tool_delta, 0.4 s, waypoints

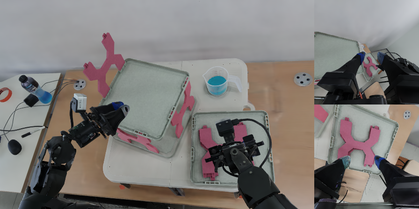R 34 859 292, 0 90 43, 97 -10 21, 62. L -242 629 357, 75 18 64, 62 -50 -60, 34. Camera 993, -20 86 48, 97 23 0

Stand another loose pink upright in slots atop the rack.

R453526519501489526503 L507530513491497495501
